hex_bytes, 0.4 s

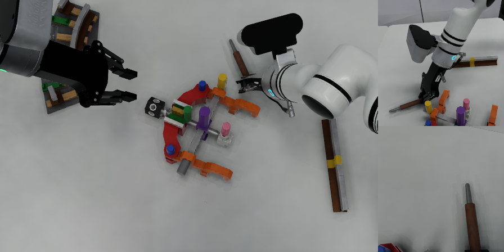R 120 767 388, -19 87 46, 94 3 33, 12. L -89 556 274, 71 70 6, 0 8 -100, 28. Camera 790, 0 93 35, 100 0 0

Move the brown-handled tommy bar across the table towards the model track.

9057975A99AC7DA548FFF80080080080080080095D
